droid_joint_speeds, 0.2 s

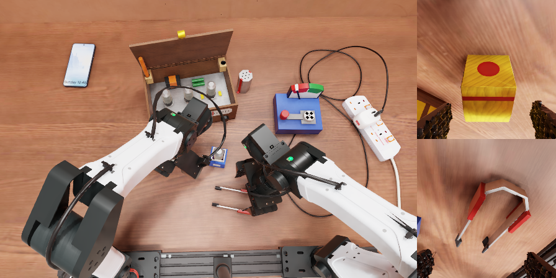R joints 37 82 47 -51 -19 113, 169 -66 76, -9 32 -94, -97 -24 1, 80. L joints -32 102 62 -54 -21 84, 277 145 51, 14 31 -94, -89 46 2, 65. Camera 65 30 792, 32 -1 -95, -3 -100 0

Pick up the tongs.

[0.00, 0.00, 0.00, 0.00, 0.00, 0.00, 0.18, 0.00, 0.01, 0.00, -0.03, 0.00, 0.00, 0.33]
